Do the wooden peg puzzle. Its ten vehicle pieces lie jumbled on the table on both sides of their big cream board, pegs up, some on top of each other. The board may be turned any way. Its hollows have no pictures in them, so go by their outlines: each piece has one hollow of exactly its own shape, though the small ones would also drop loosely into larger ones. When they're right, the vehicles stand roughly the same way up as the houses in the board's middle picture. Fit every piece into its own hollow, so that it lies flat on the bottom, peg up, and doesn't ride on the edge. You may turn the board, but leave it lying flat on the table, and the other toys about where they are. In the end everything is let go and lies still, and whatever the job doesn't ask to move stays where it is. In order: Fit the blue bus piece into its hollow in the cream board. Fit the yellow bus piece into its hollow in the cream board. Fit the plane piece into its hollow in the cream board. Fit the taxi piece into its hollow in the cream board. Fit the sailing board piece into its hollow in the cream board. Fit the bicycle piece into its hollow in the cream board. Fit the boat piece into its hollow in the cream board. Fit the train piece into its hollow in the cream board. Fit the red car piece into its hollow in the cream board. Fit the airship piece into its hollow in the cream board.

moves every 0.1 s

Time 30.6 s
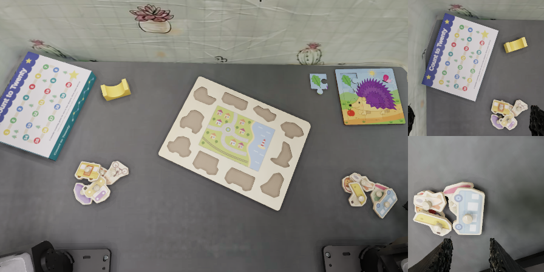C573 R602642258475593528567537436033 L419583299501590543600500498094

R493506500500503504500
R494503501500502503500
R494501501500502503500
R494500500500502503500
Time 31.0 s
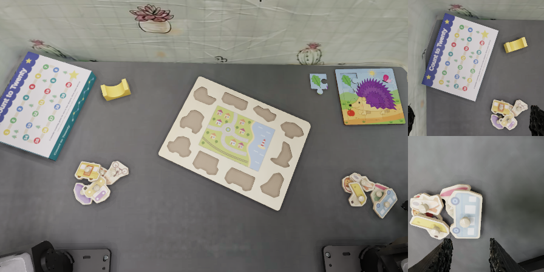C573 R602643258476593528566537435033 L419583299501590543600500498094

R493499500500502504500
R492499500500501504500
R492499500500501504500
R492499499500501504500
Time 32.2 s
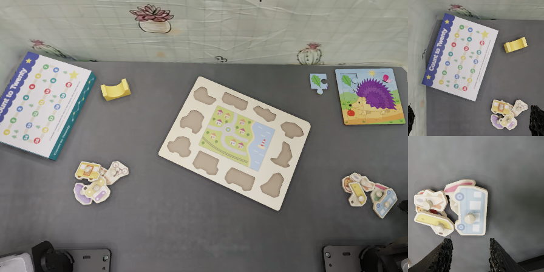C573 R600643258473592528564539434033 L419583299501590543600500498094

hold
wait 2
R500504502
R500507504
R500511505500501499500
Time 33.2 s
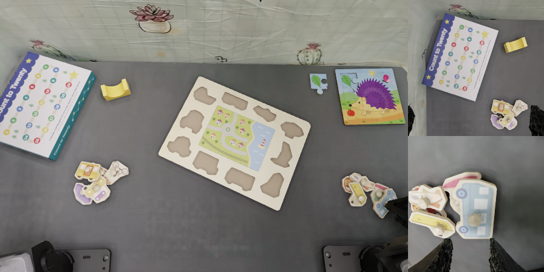C573 R596648258470592526563540433033 L419583299501590543600500498094

R510508509503502495500
R510508509503502495500
R508508508502501496500
R508508508502501496500
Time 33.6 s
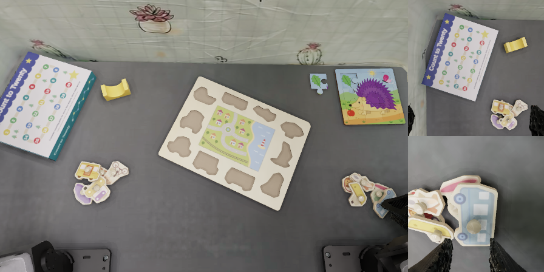C573 R595650259470592526563539433033 L419583299501590543600500498094

R508508509502501496500
R508508508502501496500
R508507507502501497500
R509505507502502497500
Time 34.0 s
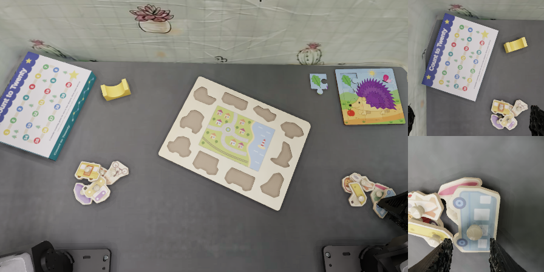C573 R595651259471592526563539433033 L419583299501590543600500498094

R509504506502501497500
R509503506502501496500
R508503506502501497500
R508503505502501497500
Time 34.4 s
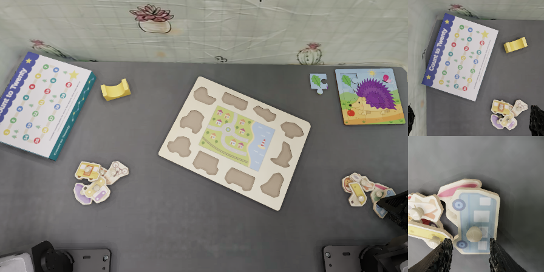C573 R595652260471592526563539433033 L419583299501590543600500498094

R509502505502501497500
R508502505502500497500
R506501503
R504501502
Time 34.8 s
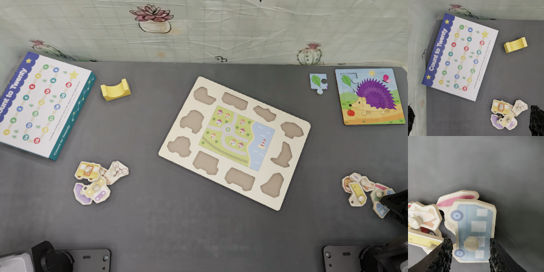C573 R597652261473592528564538433033 L419583299501590543600500498094

R502500501
hold
hold
hold
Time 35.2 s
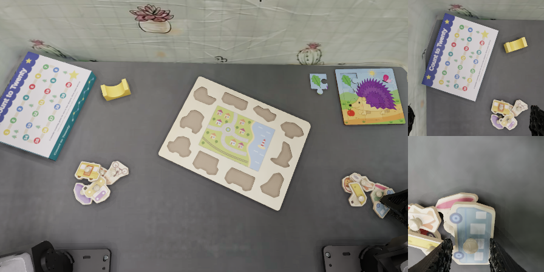C573 R597653261474592528564538433033 L419583299501590543600500498094

R499500500500500500467 L502506498498501500460
R499500500500500500467 L504513496495502500460
R500500499500500500488 L508524493492504499460
R500500499500500500491 L512530490490505500477
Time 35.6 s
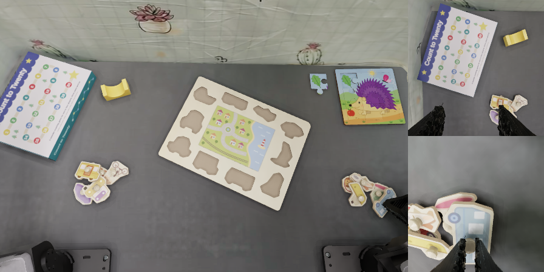C573 R597653261474592528564538433010 L420589297503593537600499497039

R499493500500500500491 L514534489489507500487
R497486500500500500491 L513532489490507500500
R491478503 L512530490491507500500
R485472506 L512530490491507500500
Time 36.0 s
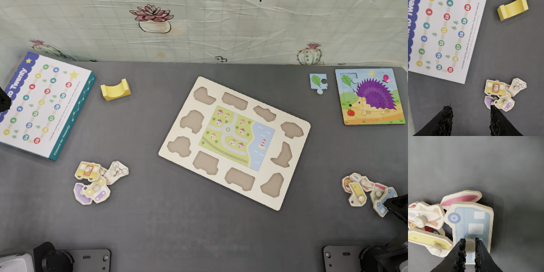C573 R596650262475592529565538435010 L425601293506597523600495491032

R478473511499496500491 L512531490491508500500
R472478513499494499491 L512532490491508500500
R469484511499490497491 L512533490491508499500
R470486508499488494491 L512534490490509499500
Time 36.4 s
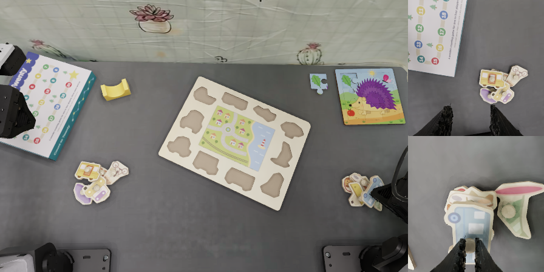C573 R585645266472592526576538448010 L428612290509599511599493486032

R474488504499487491491 L513535490489509498500
R477489503500487489491 L514536490489509497500
R481490504502487487491 L514535489489509497500
R483490506504486487491 L515535489489509496500
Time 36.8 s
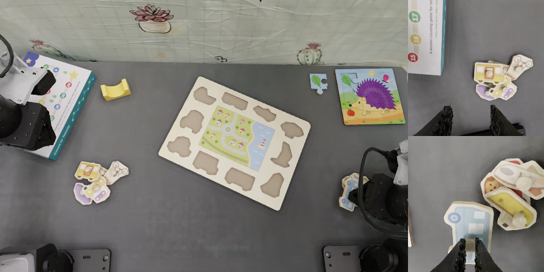C573 R574644264472594518588533465010 L431622287510600500598490481032

R483490511505486487491 L516535489489509495500
R482490517507486487491 L517535488489508494500
R480489523509485488491 L516532488489508494500
R478490526509484489491 L515528489489508493500
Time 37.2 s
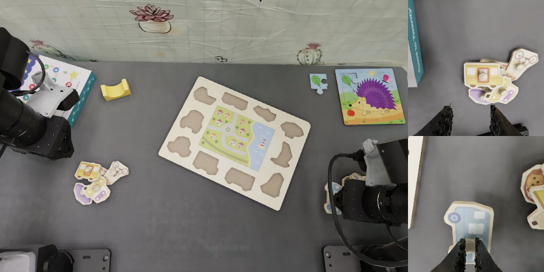C573 R565644263479597510597522491010 L435635283513598486596484475032

R476490528509484490491 L512523491490507493500
R473490528510482491491 L511519490491507494500
R471490528510481493491 L509513490494505495500
R470490527510480493491 L509508491496504496500
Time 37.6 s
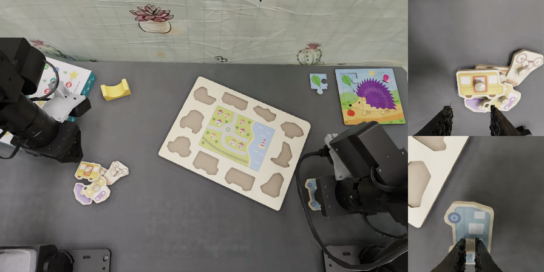C573 R558645264485599505598515511010 L436641283515597480594480472032

R468490527510478494491 L507504492496503497500
R467491526509476494491 L507501492496503497500
R467492524509475495491 L506500491496502497500
R466493523508474495491 L506500491496502497500
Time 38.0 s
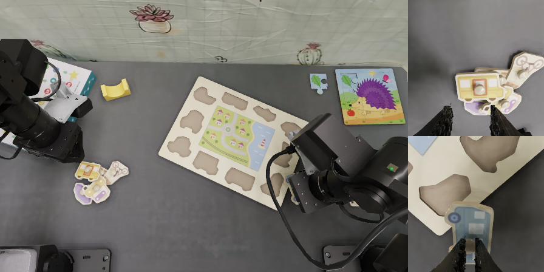C573 R547645268489599503593509536010 L436642283515597480594480472032

R465494522508473495491 L506500491496502497500
R465495521507473495491 L506500490496502497500
R465496520506472495491 L505499491496502497500
R465497519506472495491 L503499492496501498500
